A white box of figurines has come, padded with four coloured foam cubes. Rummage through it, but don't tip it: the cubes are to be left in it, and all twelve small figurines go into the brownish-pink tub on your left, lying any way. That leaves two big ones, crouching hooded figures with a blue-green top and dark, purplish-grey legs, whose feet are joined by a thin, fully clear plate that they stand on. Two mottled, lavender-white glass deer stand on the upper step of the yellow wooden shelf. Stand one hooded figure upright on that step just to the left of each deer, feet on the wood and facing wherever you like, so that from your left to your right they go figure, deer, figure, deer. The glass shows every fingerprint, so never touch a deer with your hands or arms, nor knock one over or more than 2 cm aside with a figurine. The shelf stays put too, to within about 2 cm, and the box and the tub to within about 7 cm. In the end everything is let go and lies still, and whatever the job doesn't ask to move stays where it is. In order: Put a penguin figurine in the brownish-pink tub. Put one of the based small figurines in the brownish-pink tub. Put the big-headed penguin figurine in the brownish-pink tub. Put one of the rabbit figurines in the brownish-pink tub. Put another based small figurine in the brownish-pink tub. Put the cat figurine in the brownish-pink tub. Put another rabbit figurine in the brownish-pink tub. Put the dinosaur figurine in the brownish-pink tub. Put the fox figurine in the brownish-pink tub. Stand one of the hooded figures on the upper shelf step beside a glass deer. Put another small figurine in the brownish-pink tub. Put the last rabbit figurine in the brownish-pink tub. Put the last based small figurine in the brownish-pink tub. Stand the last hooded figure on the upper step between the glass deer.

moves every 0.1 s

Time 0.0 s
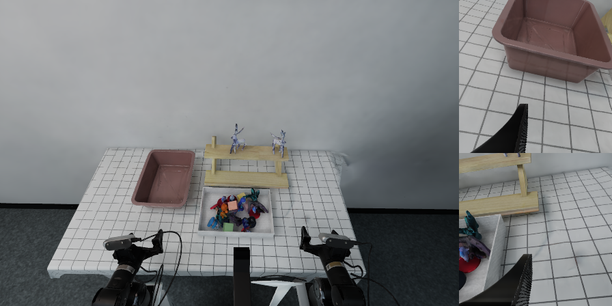C549 R581684321502538592599511493100 L432686317505544590598480504100

L505491501497503499500
L510482502493505499500
L523464510486510498500
L533450517481514498500
L549447527477516499500
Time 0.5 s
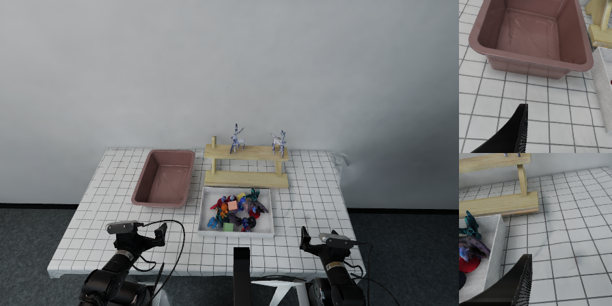C549 R581684321502538592599511493100 L440674321516558580598479495100

L559451533475517501500
L567464537476514504500
L571475537477514507500
L579490531479513508500
L583499526480512509500
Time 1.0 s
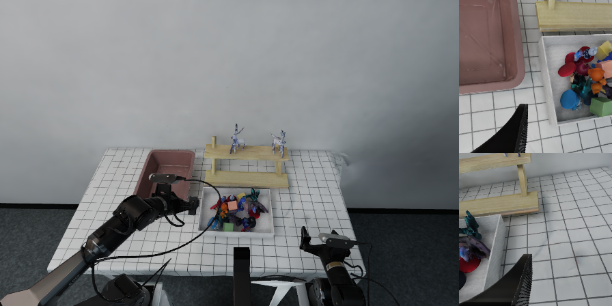C549 R581684321502538592599511493100 L469661336526581552596482480100

L579509518483509509500
L573515512486508510500
L555514505490506508500
L540512502493504506500
L521507500496502503500
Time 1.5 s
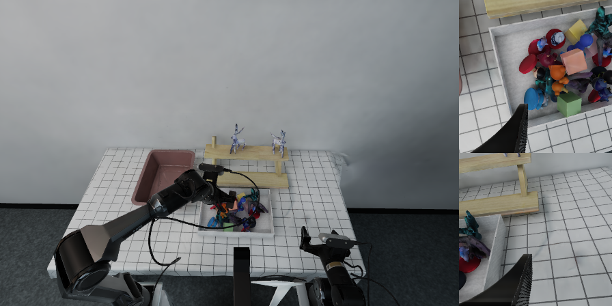C549 R581684321502538592599511493100 L494667340521592534595488472100

L510502500
L503500500
L502499500
L502500500
L502500500
L502500500
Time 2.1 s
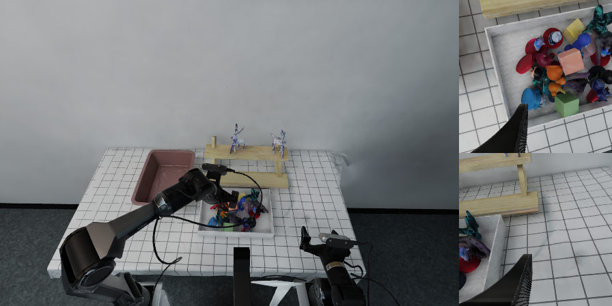C549 R581684321502538592599511493100 L495667340521592533595489472100

hold
hold
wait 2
L499503500497495499500
L498507501494491497500
L495513502488481493495
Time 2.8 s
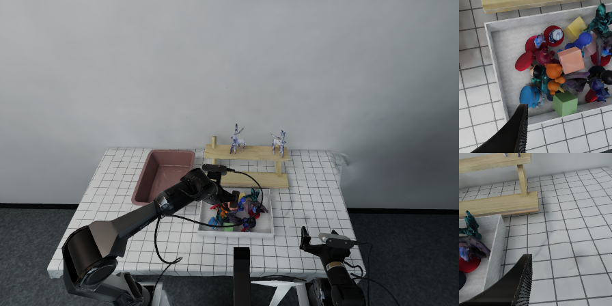C549 R581684321502538592599511493100 L495668340520593531597487478099

L492518502483473490495
L490522503479465487494
L489524502476461486500
L490524502475459486494
L491522502475459486495
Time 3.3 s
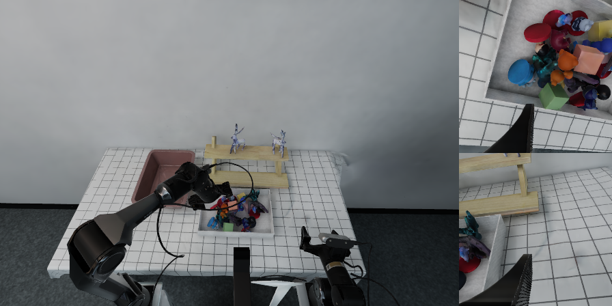C549 R581684321502538592599511493100 L492676342525596515590471533089

L492520503475458486493
L492518504475458486495
L493516506475458486494
L493514508475458486500
L494512509476461487495
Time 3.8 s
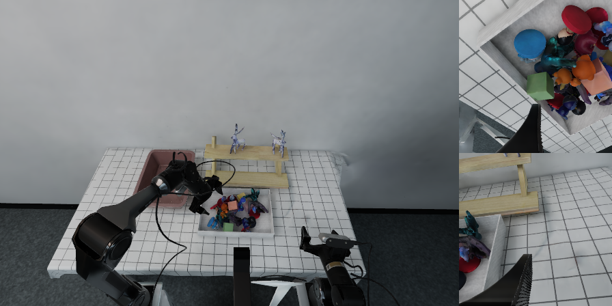C549 R581684321502538592599511493100 L489682344538593502549478584080

L494510509478463488500
L495507507483472491500
L496506505487479493500
L498504503493488496500
L498503501496494498500
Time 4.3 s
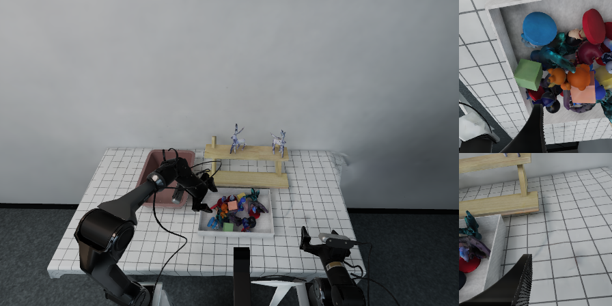C549 R581684321502538592599511493100 L488684347547588498518492598077

L499502500498497499500
L499502500
L499502500
L498502500
L498502500
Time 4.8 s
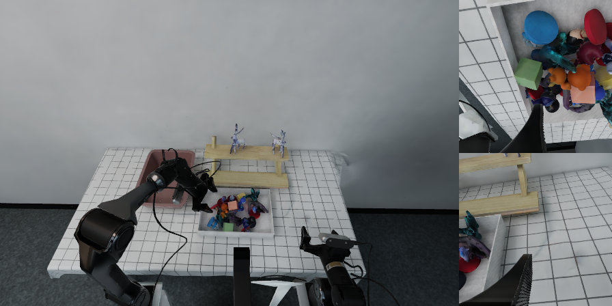C549 R581684321502538592599511493100 L488684347547588498516494598077

L499502500
hold
hold
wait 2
L506510501
L511520501
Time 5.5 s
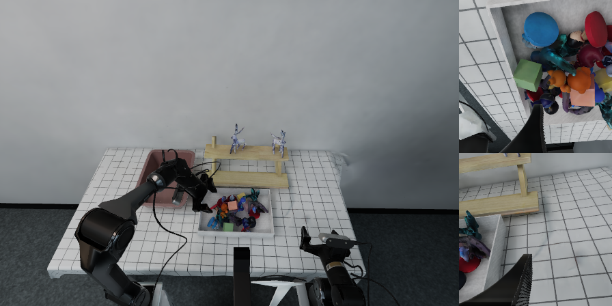C549 R581684321502538592599511493100 L488686347547588498515494599077

L519536500
L526547498
L524542498
L520533499
L515522500
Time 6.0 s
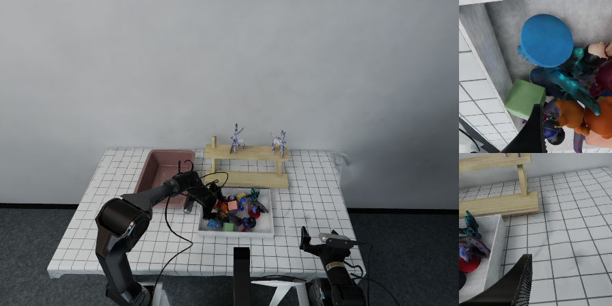C549 R581684321502538592599511493100 L496702347547588498514495599077

L513517500
L509510500
L505505499
L503501499500501500460
L502499499500501500460
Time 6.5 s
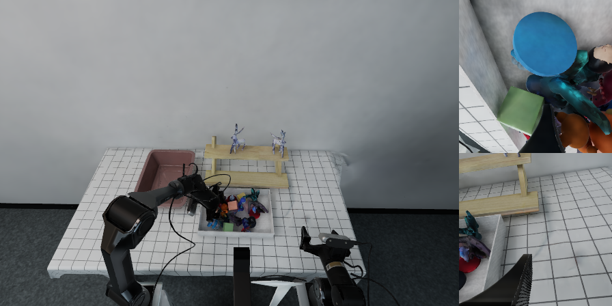C549 R581684321502538592599511493100 L498706347547588498514494599059

L502499498500501500460
L502499499501502500460
L502499499501502500460
L502499499500501500460
L501492499
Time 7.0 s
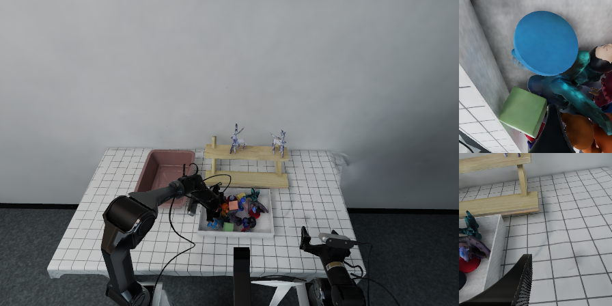C549 R581684321502538592599511493100 L498706347547588498514494599055

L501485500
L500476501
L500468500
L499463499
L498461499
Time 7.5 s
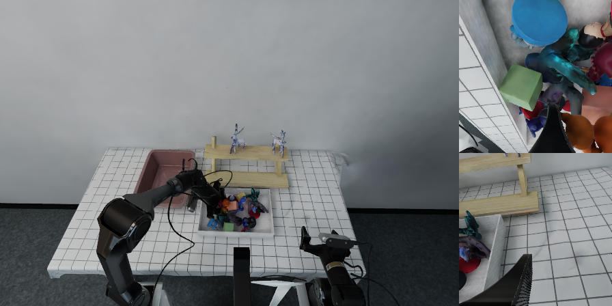C549 R581684321502538592599511493100 L499697347547588498515494599055

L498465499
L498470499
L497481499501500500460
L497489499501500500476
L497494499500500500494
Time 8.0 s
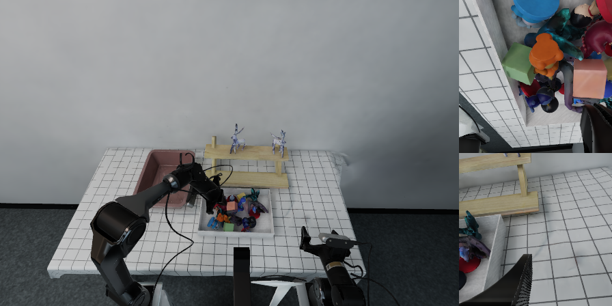C549 R581684321502538592599511493100 L499689347548588499515493599000

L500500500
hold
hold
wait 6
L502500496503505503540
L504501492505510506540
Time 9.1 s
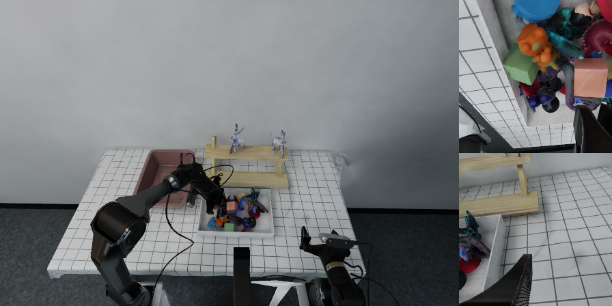C549 R581684321502538592599511493100 L500689347546589499517492598021

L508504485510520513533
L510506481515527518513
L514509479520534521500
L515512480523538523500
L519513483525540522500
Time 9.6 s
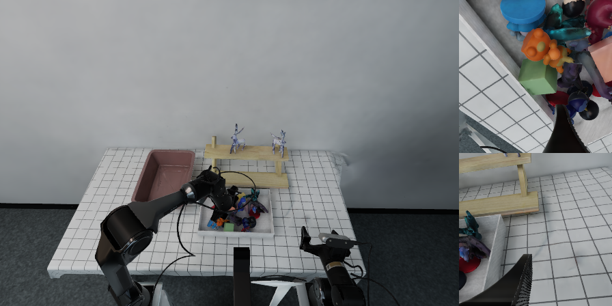C549 R581684321502538592599511493100 L506692338523597506559481578043

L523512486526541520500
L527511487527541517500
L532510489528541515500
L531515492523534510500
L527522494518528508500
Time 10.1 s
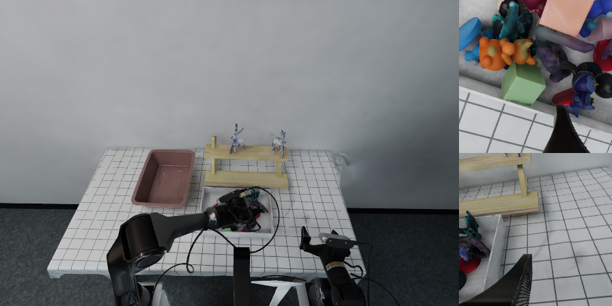C549 R581684321502538592599511493100 L517696332511595530594480529043

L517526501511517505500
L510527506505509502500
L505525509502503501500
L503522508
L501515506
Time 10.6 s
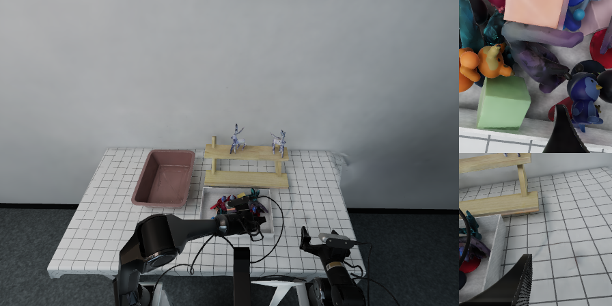C549 R581684321502538592599511493100 L521706333512593535597482516043

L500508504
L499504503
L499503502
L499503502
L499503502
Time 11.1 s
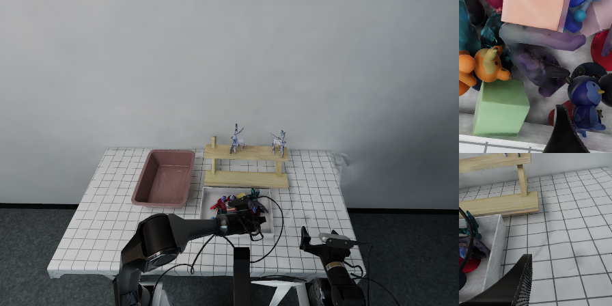C549 R581684321502538592599511493100 L521706334512593535597481516043

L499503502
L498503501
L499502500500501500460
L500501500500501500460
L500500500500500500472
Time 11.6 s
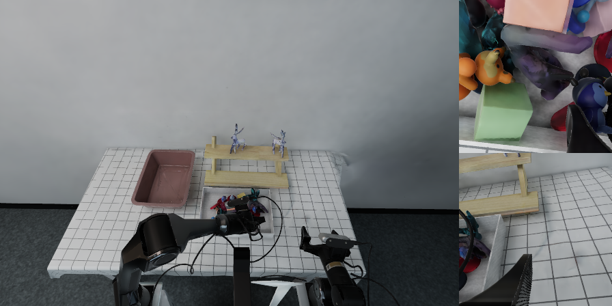C549 R581684321502538592599511493100 L521707334512593535597481516023

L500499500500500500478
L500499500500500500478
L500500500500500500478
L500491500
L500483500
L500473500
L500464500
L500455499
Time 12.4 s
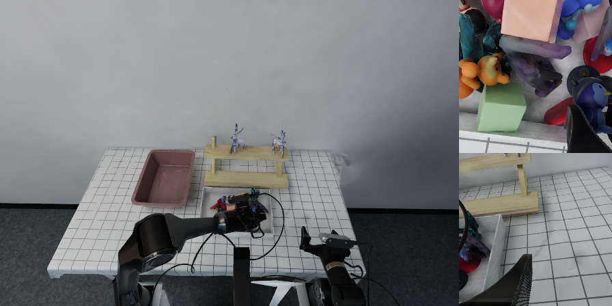C549 R581684321502538592599511493100 L521701335512593536597481516023

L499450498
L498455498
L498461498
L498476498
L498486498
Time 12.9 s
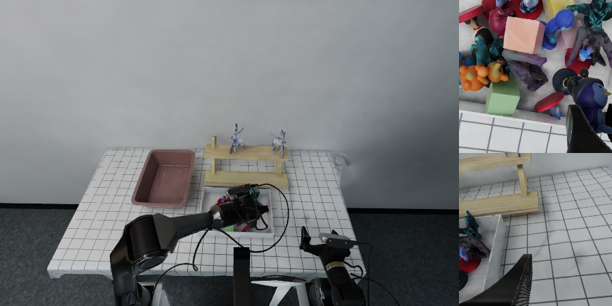C549 R581684321502538592599511493100 L521688335511593536597482516023

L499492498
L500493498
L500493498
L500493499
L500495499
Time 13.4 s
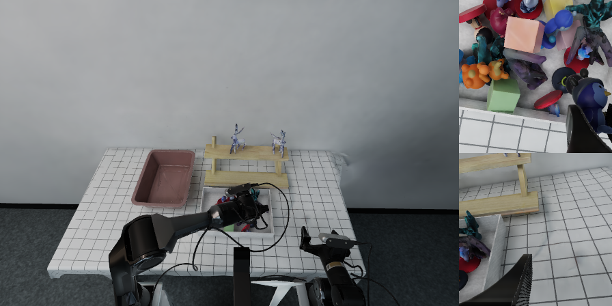C549 R581684321502538592599511493100 L521686335512593535597481516023

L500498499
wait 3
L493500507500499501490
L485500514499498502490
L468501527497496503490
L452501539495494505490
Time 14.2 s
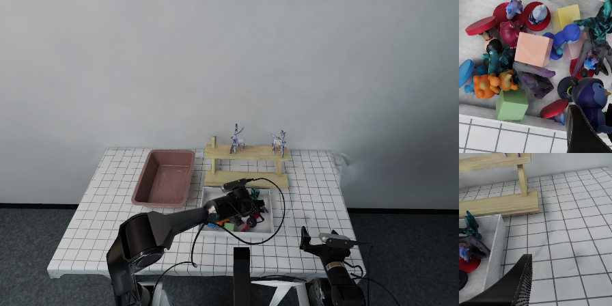C549 R581684321502538592599511493100 L515685340510593534596482520023

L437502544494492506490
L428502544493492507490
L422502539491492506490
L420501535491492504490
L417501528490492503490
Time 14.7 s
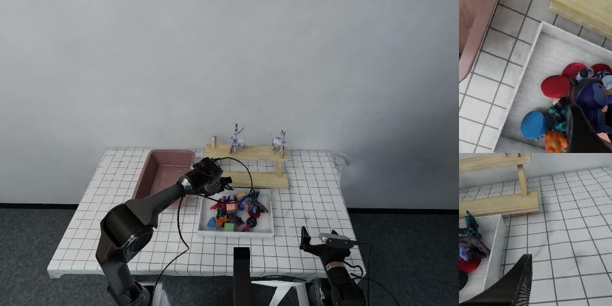C549 R581684321502538592599511493100 L485684358500597525594491534023

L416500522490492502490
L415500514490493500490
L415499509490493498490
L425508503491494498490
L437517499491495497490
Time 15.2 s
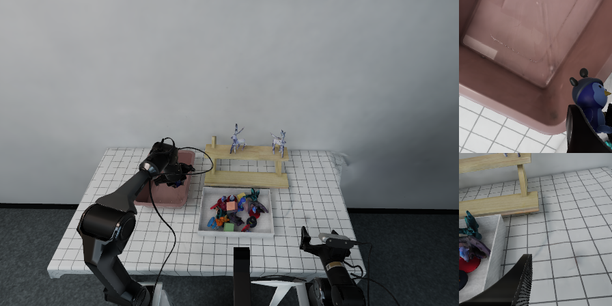C549 R581684321502538592599511493100 L450683365499599513588495546023

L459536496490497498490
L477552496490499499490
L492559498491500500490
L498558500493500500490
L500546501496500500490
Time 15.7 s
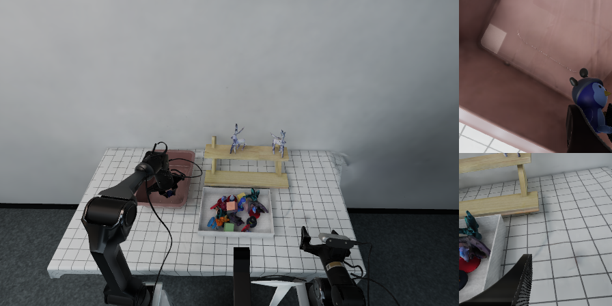C549 R581684321502538592599511493100 L442701363500600500588500548023

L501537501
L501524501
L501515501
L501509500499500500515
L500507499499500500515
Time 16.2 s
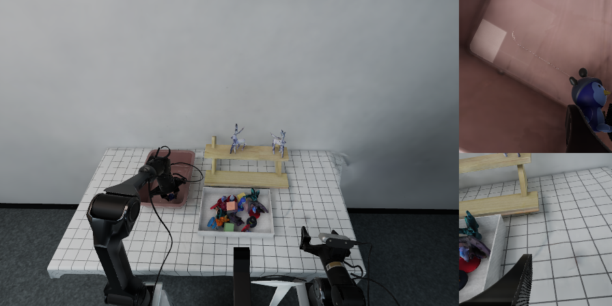C549 R581684321502538592599511493100 L442706363500600500588500548030

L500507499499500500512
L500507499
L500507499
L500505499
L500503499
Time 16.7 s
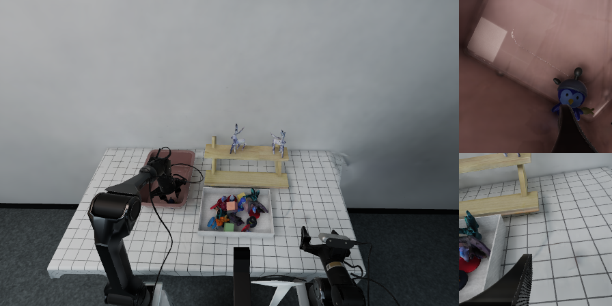C549 R581684321502538592599511493100 L442708363500600499588500548036

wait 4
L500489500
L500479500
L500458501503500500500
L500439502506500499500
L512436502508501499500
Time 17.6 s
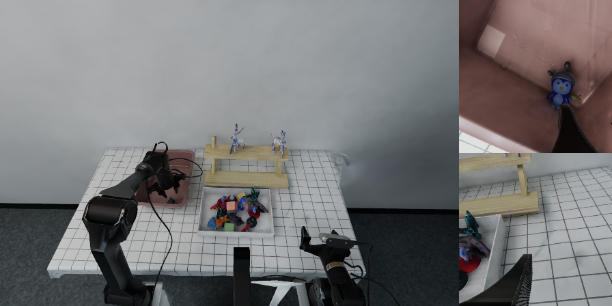C549 R581684321502538592599511493100 L442697364500600503588498548036

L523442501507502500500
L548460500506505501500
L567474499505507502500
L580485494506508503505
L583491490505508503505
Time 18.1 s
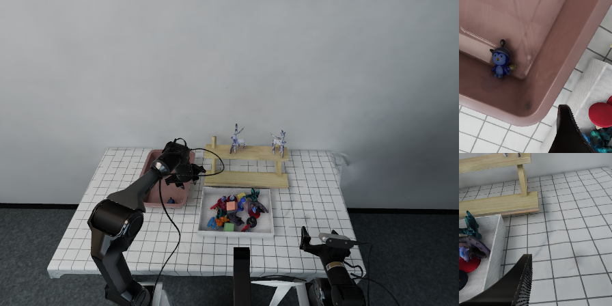C549 R581684321502538592599511493100 L467684364501599513592494538040

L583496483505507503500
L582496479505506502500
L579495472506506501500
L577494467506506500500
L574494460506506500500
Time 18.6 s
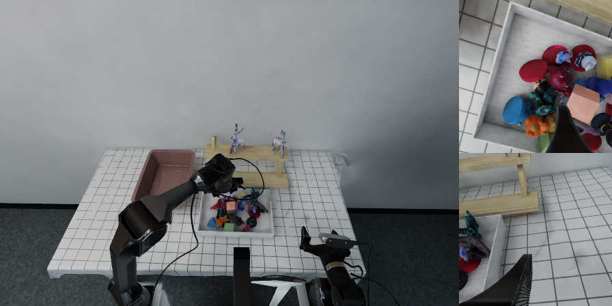C549 R581684321502538592599511493100 L502684354503598520596492526041

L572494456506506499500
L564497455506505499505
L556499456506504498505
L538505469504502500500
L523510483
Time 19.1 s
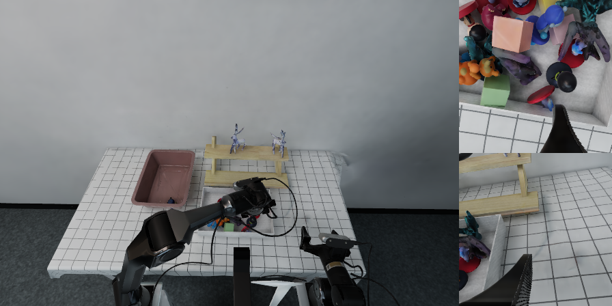C549 R581684321502538592599511493100 L526685336506597525598490516046

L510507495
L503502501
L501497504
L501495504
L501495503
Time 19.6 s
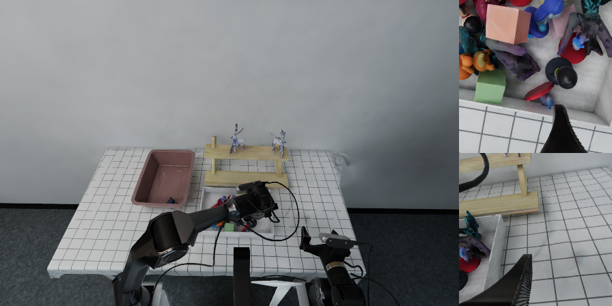C549 R581684321502538592599511493100 L528688335504597525598491517046

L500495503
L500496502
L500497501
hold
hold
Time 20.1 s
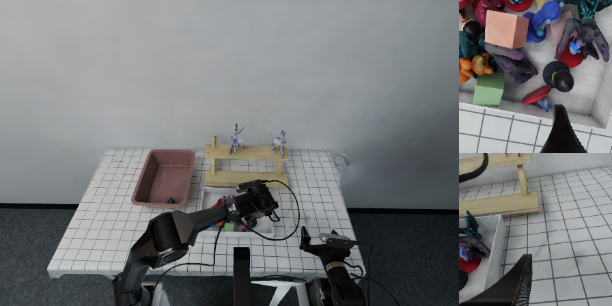C549 R581684321502538592599511493100 L528687336505596526598490518046

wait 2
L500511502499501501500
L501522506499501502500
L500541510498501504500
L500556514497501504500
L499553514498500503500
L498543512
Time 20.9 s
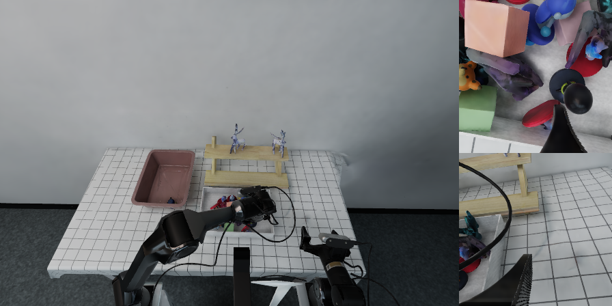C549 R581684321502538592599511493100 L528703339501597524598495518046

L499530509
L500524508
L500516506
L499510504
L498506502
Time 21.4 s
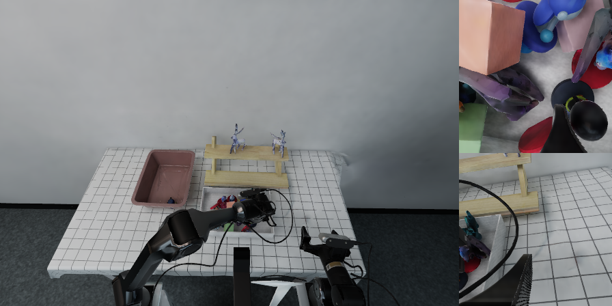C549 R581684321502538592599511493100 L528709341501597524598495517046

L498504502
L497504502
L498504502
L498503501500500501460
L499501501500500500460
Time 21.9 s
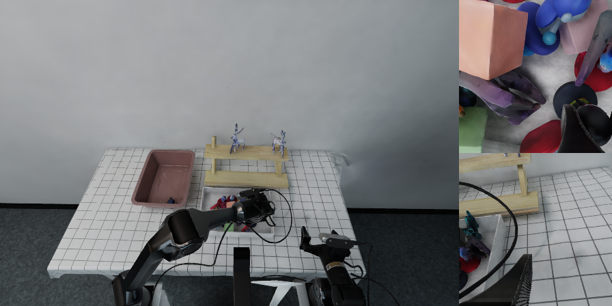C549 R581684321502538592599511493100 L528710341501597524598495517029

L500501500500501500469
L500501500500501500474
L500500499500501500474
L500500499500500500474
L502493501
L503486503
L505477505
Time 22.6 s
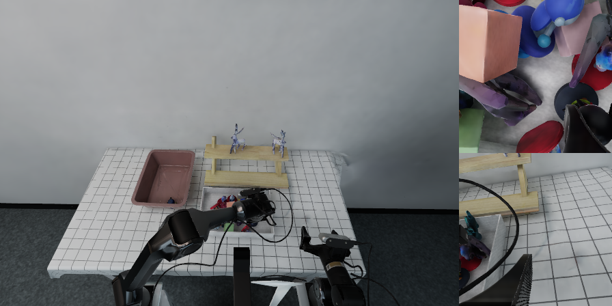C549 R581684321502538592599511493100 L529708342502597525598494517022

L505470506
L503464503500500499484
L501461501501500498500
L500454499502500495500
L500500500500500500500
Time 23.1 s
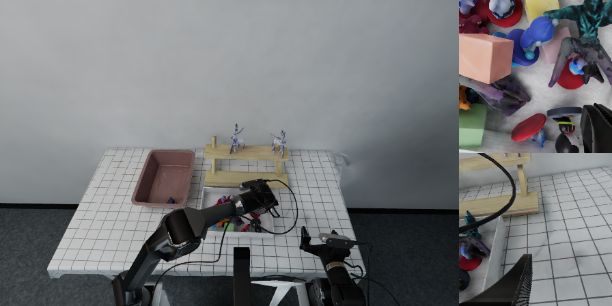C549 R581684321502538592599511493100 L530696344504596527598491516000

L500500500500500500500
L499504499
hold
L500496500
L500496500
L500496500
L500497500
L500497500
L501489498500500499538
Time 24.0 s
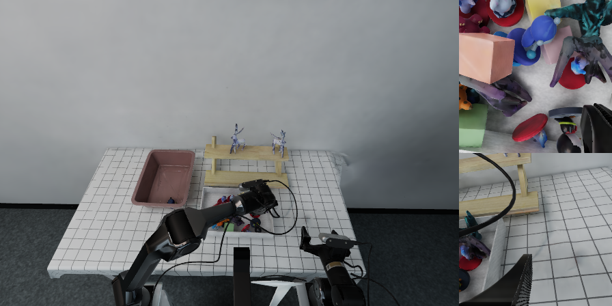C549 R581684321502538592599511493100 L530698344503596526598492516005

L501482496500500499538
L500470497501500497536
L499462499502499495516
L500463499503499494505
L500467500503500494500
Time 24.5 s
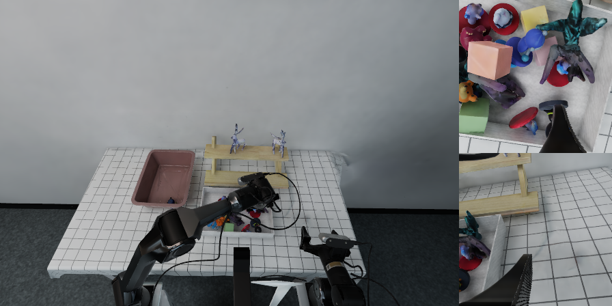C549 R581684321502538592599511493100 L531686345508595530598486517046

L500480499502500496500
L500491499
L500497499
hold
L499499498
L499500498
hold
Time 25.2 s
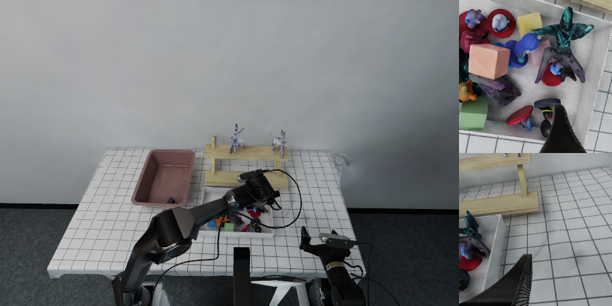C549 R581684321502538592599511493100 L531682345511594531597483517046

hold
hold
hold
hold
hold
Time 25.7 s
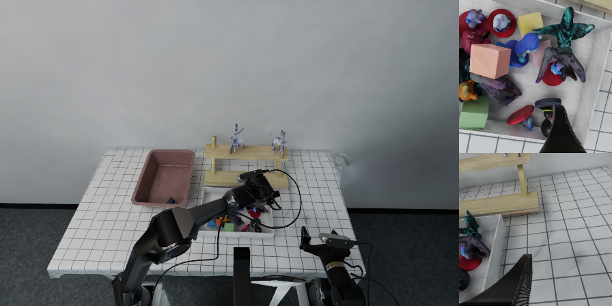C549 R581684321502538592599511493100 L530682345510594531597484517046

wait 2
L498500498499505501500
L496500497498510503500
L492499494497522505495
L487499492495531507495
L483499490495540508493
